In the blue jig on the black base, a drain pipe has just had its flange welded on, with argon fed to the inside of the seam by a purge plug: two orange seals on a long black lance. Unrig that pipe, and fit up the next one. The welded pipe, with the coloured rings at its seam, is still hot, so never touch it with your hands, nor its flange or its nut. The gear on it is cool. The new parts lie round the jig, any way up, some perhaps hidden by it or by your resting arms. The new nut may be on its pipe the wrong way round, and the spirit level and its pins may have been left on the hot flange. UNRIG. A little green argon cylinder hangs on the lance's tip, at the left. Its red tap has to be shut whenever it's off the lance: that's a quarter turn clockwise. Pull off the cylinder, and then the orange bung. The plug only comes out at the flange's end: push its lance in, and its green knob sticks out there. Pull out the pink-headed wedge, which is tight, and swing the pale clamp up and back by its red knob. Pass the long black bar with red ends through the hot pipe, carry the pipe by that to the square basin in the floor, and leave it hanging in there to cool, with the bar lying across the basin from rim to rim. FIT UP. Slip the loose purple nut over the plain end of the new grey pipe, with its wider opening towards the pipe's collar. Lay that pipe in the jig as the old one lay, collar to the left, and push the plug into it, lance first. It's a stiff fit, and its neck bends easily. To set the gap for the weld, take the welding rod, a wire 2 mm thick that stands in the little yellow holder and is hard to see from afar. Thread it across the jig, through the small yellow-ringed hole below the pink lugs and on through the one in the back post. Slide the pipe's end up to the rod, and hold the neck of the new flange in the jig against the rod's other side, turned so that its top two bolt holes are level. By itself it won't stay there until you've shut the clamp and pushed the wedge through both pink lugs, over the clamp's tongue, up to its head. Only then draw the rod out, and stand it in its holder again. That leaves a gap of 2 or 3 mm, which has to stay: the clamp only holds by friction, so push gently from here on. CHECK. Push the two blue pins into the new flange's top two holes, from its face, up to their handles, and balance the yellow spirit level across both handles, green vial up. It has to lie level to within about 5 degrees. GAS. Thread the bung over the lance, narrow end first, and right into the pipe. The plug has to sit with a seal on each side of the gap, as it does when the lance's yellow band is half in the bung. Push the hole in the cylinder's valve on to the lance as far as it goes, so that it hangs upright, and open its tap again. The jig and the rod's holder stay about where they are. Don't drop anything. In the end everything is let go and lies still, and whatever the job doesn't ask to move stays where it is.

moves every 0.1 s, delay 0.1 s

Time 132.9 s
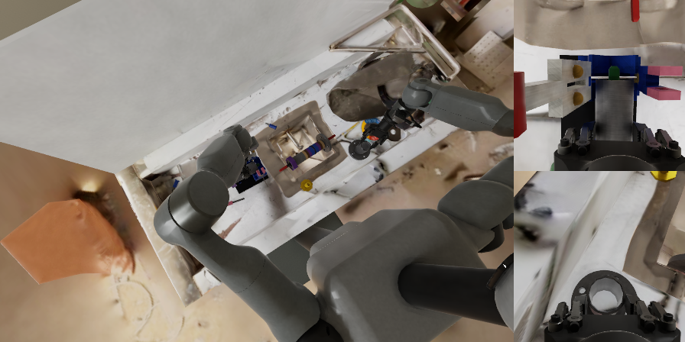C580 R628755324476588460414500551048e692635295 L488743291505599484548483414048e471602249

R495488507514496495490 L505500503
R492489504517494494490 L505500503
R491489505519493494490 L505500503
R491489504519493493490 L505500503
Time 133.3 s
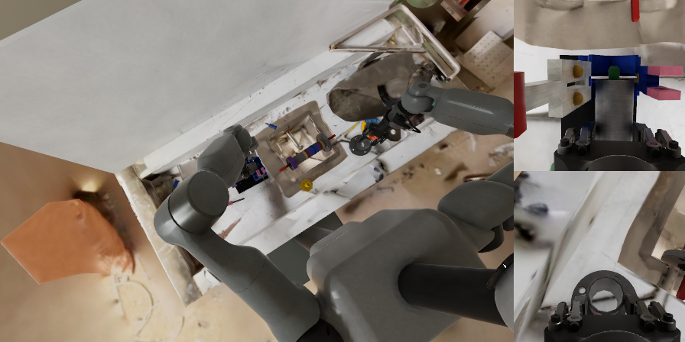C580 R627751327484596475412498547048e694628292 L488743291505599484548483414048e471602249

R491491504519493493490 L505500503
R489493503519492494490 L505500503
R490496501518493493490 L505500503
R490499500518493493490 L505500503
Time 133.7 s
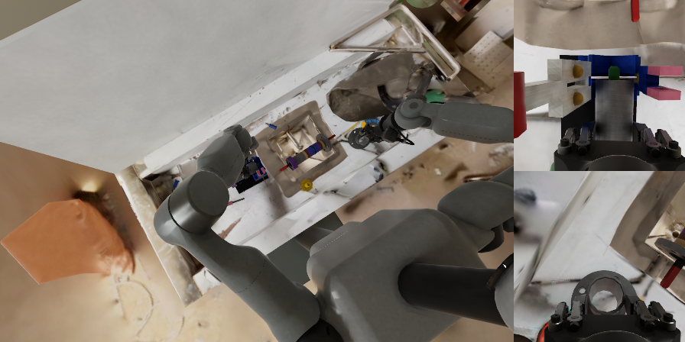C580 R624748331496600503408495538048e696623289 L488743291505599484548483414048e471602249

R488501499517493494490 L505500503
R487502497517493493490 L505500503
R487503498517493493490 L505500503
R485505497516492494490 L505500503
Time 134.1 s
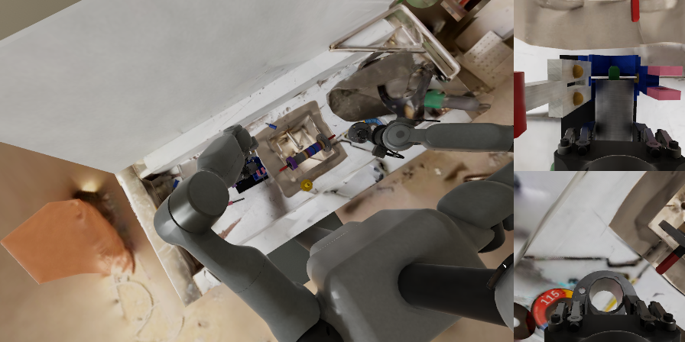C580 R622747335508593535404497528048e694629292 L488743291505599484548483414048e471602249

R487506497516493494490 L505500503
R489508495511495496490 L505500503
R489511493506496498490 L505500503
R494509496503498499490 L505500503
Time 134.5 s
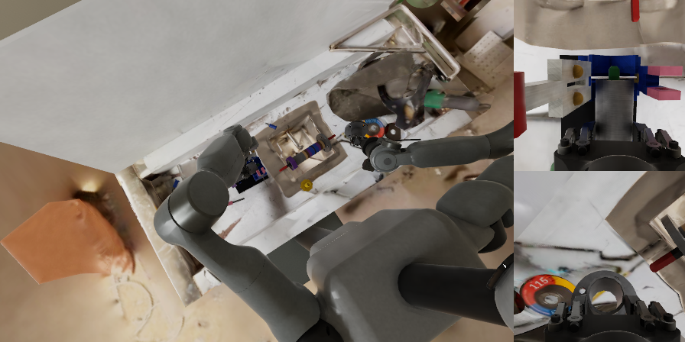C580 R619748336512583554402500520048e690641295 L488743291505599484548483414048e471602249

R498509497 L505500503
R500505500 L505500503
R500502501 L505500503
L505500503
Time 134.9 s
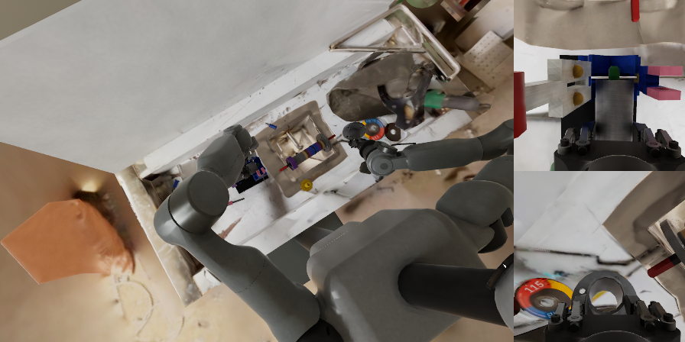C580 R617751336511582556402500519048e689644296 L488743291505599484548483414048e471602249

L505500503
L505500503
L505500503
L505500503
L505500503
L505500503
L505500503
L505500503
L505500503
L505500503
R500504498499500500508 L505500503
R500506496497500501500 L505500503
R499509491494500501500 L505500503
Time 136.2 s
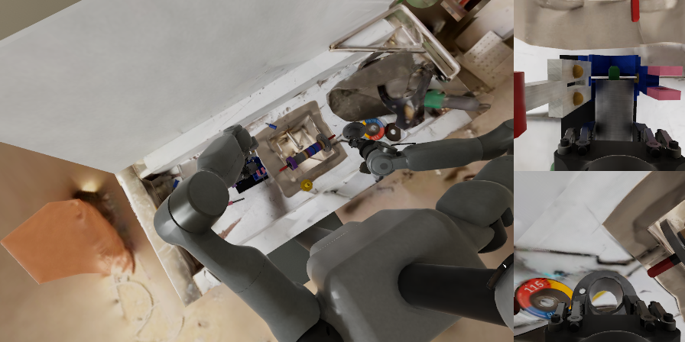C580 R617751335511583555402500520048e689644296 L488743291505599484548483414048e471602249

R499508489492499501500 L505500503
R499508489491500502500 L505500503
R499507491491500502500 L505500503
R499508492491500502500 L505500503
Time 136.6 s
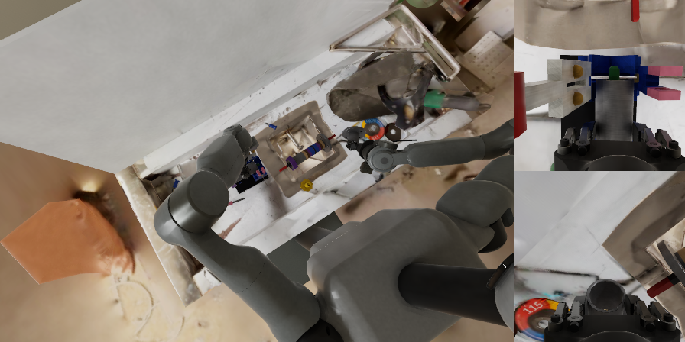C580 R616755330509589544402500519048e690643296 L488743291505599484548483414048e471602249

R499508492491500502500 L505500503
R500508493491500502500 L505500503
R500507495492500501500 L505500503
R501505498495500501500 L505500503
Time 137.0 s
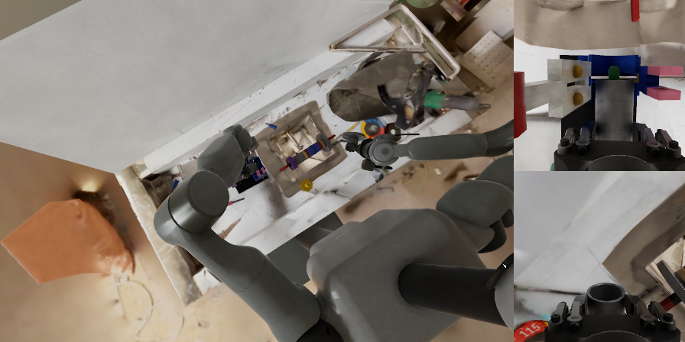C580 R615759325506595531402500519048e690641296 L488743291505599484548483414048e471602249

R500505499495500501500 L505500503
R501505498495500501500 L505500503
R500504500496500501500 L505500503
R501503500497500500500 L505500503
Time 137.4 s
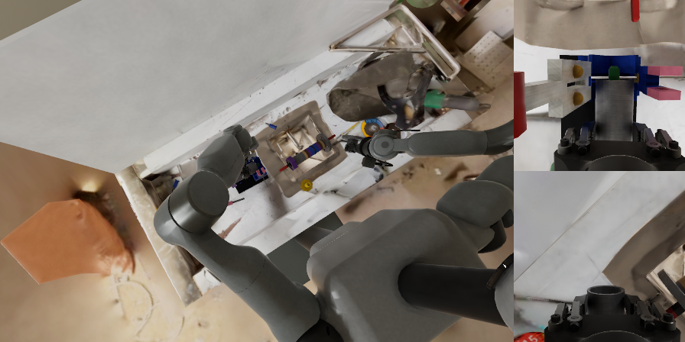C580 R615761324504597523402500519048e690641296 L488743291505599484548483414048e471602249

R501503500497500500500 L505500503
R500504499496500501500 L505500503
R500504498496500501500 L505500503
R500502500 L505500503
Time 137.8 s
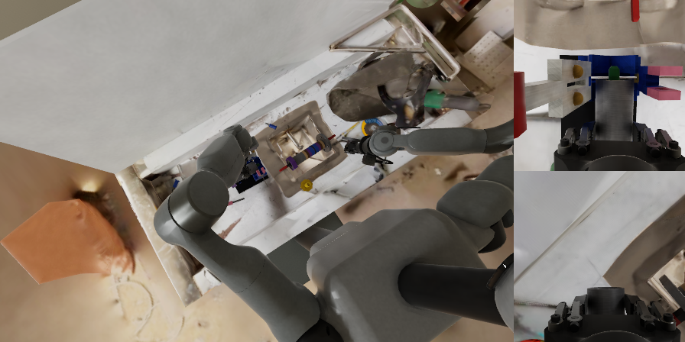C580 R615763323504598517402500519048e690641296 L488743291505599484548483414048e471602249

L505500503
L505500503
L505500503
L505500503
L505500503
L505500503
L505500503
L505500503
L505500503
L505500503
L505500503
L505500503
L505500503
R500500500500500500515 L505500503
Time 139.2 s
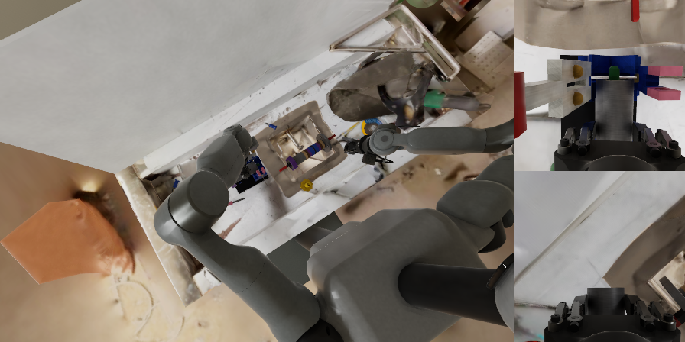C580 R615763323503599516402500519048e690641296 L488743291505599484548483414048e471602249

R500500500500500500515 L505500503
R500500499500500500511 L505500503
L505500503
L505500503
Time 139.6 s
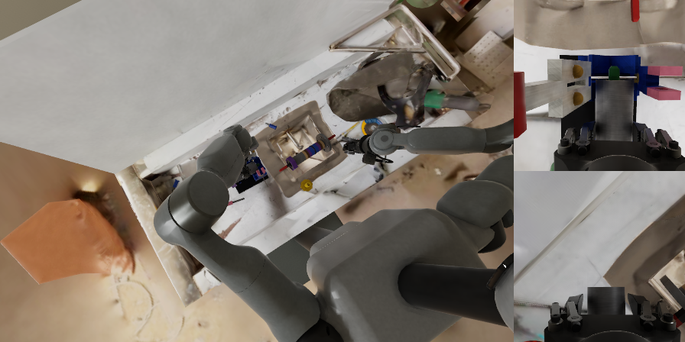C580 R615763323503599516402500519062e690641296 L488743291505599484548483414048e471602249

L505500503
L505500503
R499487498 L505500503
R499474497 L505500503
R499456500498501500500 L505500503
R499444502495502499500 L505500503
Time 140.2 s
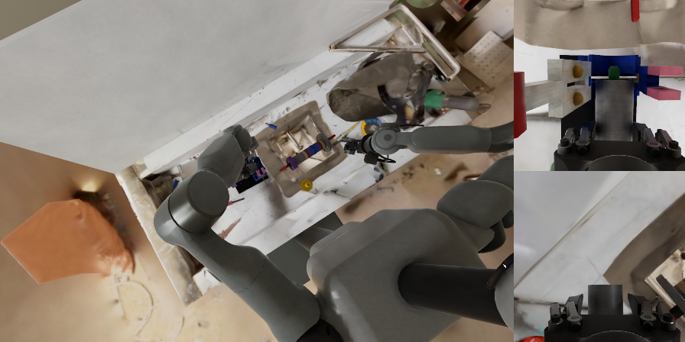C580 R615757321504599515402501519062e691638295 L488743291505599484548483414048e471602249

R497447512491503498500 L505500503
R495455518488504498500 L505500503
R490472531484506498494 L505500503
R485485538481507498494 L505500503
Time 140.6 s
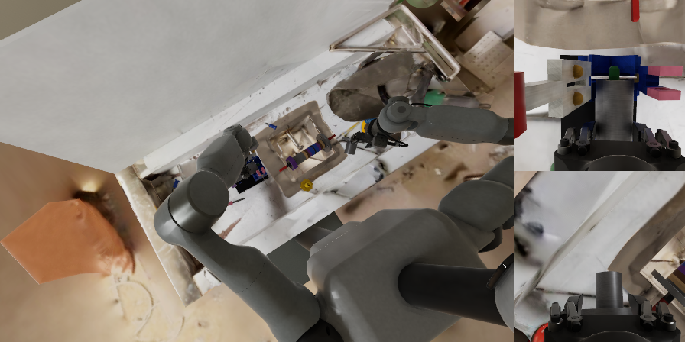C580 R616739323509600496403510523062e690635296 L488743291505599484548483414048e471602249

R483496533486506499491 L505500503
R488496528491504499494e471487532 L505500503
R492496525493503498500 L505500503
R494498522494502498500 L505500503
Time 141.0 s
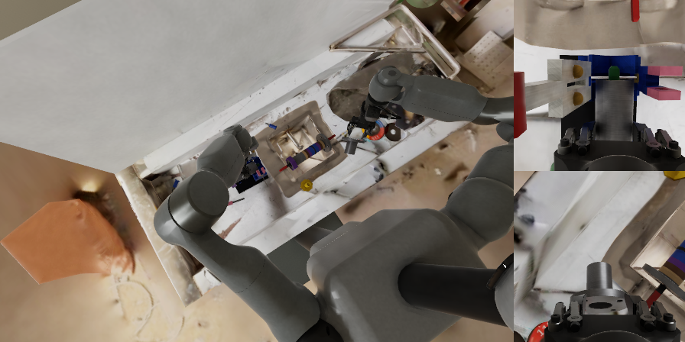C580 R611738332510596476405517527053e680637308 L488743291505599484548483414048e471602249

R494500518493502499500 L505500503
R495501516493502498500 L505500503
R495512516491503497500 L505500503
R494522517489503497500 L505500503
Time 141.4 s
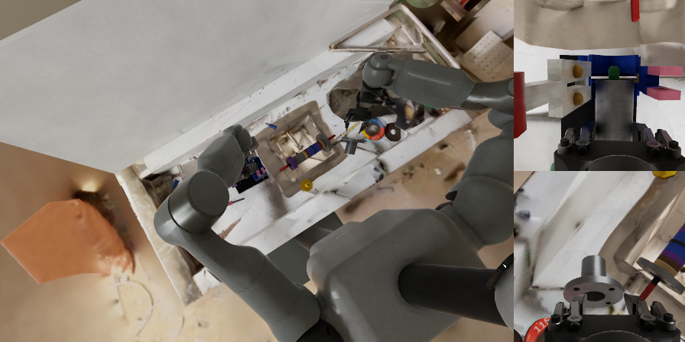C580 R609739338510593464407522529053e670634316 L488743291505599484548483414048e471602249

R497528511490503497500 L505500503
R499529506493502497500 L505500503
R500519500496501499500e479500510 L505500503
R501508499e490494505 L505500503
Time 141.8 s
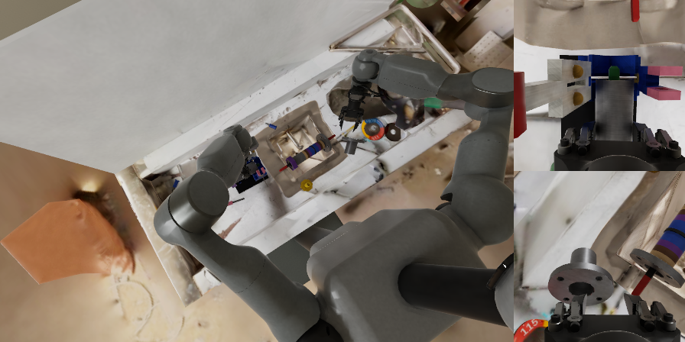C580 R608748342511587453408527529053e657636323 L488743291505599484548483414048e471602249

R502499502 L505500503
L505500503
L505500503
L505500503
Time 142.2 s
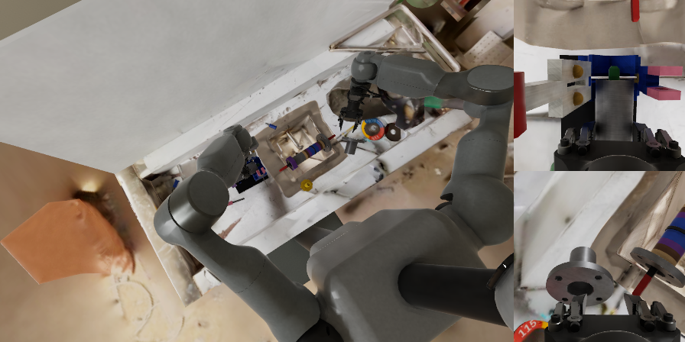C580 R608749342511587452408528529053e655634324 L488743291505599484548483414048e471602249

L505500503
L505500503
L505500503
L505500503
L505500503
L505500503
L505500503
R501509494 L505500503
R502517489 L505500503
R505522485 L505500503
R506522486500500501500e498497501 L505500503
R505516490e496494502 L505500503
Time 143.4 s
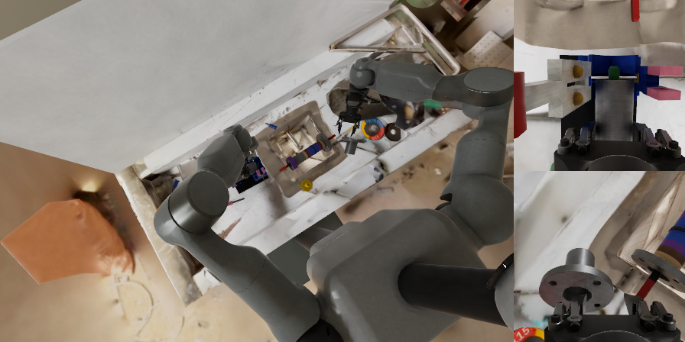C580 R608756338510587453408526529053e655636324 L488743291505599484548483414048e471602249

R505508494 L505500503
R499503498500499500460 L505500503
R499502499500499500460 L505500503
R500501500500500500460 L505500503
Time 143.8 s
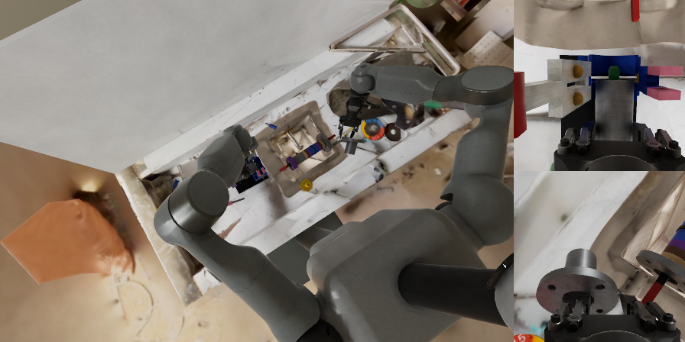C580 R609759336510587453408526529038e654634324 L488743291505599484548483414048e471602249

R500501500500500500467 L505500503
R500501500500500500467 L505500503
R500501500500500500467 L505500503
R499489500 L505500503
R499478500500502500490 L505500503
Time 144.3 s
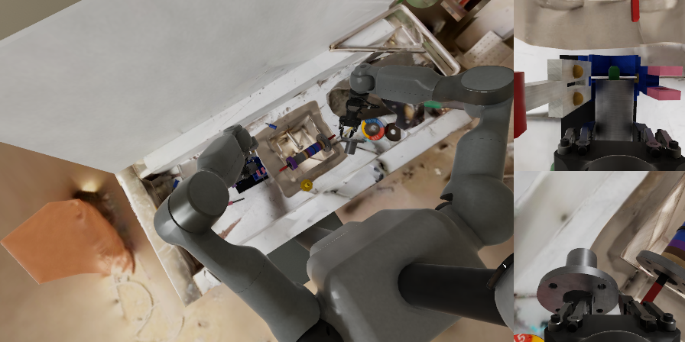C580 R609758336510587452408526528034e655634324 L488743291505599484548483414048e471602249

R492462500499505503490 L505500503
R488453501499508506490e518473492 L505500503
R479456501499510507490e514473493 L505500503
R474463501499511507490 L505500503
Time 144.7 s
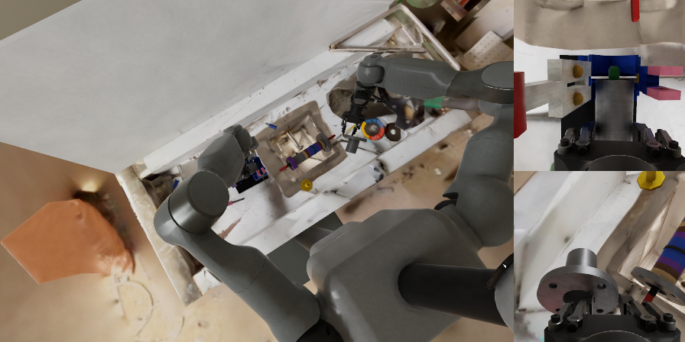C580 R605744335502586450409523535034e660628322 L488743291505599484548483414048e471602249

R459476496498513508490 L505500503
R448485493497515509490 L505500503
R439492491497515511490 L505500503
R437496490497515511490e490500505 L505500503
